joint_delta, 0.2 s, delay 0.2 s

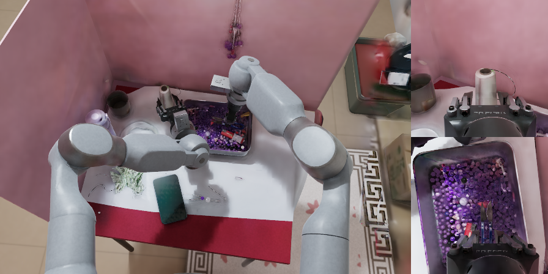R joints 25 87 -97 40 51 -33 -61, 644 -54 38, 2 9 -100, 99 -16 0, 29. L joints -17 -73 100 -78 -124 -34 -71, 707 174 68, 83 41 -39, 43 -90 -4, 50. Camera 60 2 1151, 42 1 -91, 8 -100 2

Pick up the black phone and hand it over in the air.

R501499501501500500498571 L500500500502500501500552
